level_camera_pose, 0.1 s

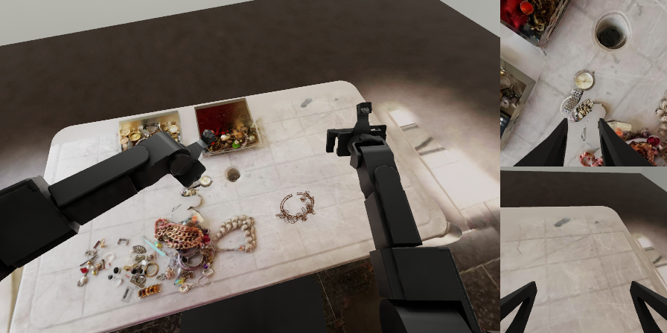R 289 500 405, 7 50 86, 99 -15 0, 99. L -149 543 286, 8 97 22, 74 9 -67, 32. Base. Camera 650, 1 87 50, 100 -1 0
R572625351507550586599485500099 L463636322508597522574509433032 B500500500

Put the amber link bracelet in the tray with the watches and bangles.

L461635314509598519570508429033 B500500499
